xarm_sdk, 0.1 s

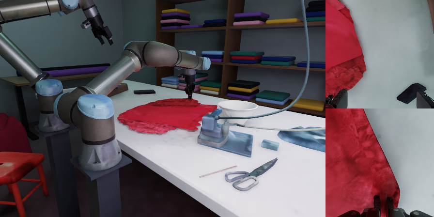R 863 32 49, 12 3 -99, 97 23 12, 9. L 378 300 414, 47 3 -88, -4 100 1, 88. Camera -328 -879 411, 68 68 -29, 71 -71 0
right.set_servo_cartesian([862.8, 31.5, 49.2, 173.2, -0.1, 103.3])
right.set_gripper_position(92)
left.set_servo_cartesian([378.3, 300.4, 413.7, 179.3, 28.2, -178.2])
left.set_gripper_position(850)

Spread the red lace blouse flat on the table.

right.set_servo_cartesian([863.3, 31.5, 44.8, 173.4, -0.1, 103.3])
right.set_gripper_position(3)
